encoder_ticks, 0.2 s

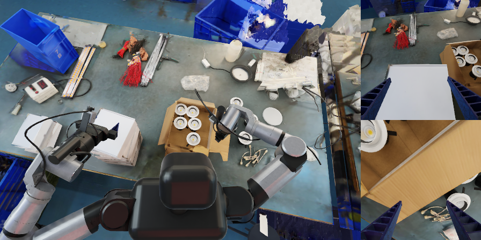R joints -86 -76 78 -111 -88 80 -76, 361 -272 186, 7 -7 -100, 68 -73 10, 78. L joints 66 78 102 -141 107 51 74, 342 313 454, 79 -22 -57, -30 -95 -5, 103. Camera 24 6 1213, 39 -2 -92, -1 -100 2
1070,1182,2933,784,1042,2963,1184,78,2800,2940,3206,448,3264,2628,2892,103

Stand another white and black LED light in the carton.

1097,1127,2928,785,1034,2921,1231,78,2800,2940,3206,448,3264,2628,2892,103
